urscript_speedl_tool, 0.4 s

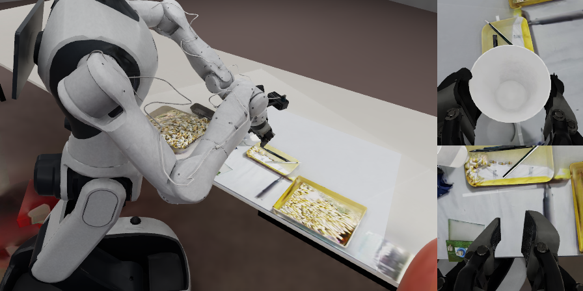R 155 690 1036, 30 84 45, 66 15 -74, 24. L 150 750 1210, 58 45 -68, -76 0 -65, 71. Camera 858, 0 57 82, 100 0 0

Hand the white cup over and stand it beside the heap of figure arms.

speedl(in_tool([0.001, -0.024, 0.016, -0.02, 0.01, 0.00]), a=5) # right
rq_move(205) # right
speedl(in_tool([0.064, 0.149, 0.138, -0.12, 0.00, 0.06]), a=5) # left
rq_move(148) # left
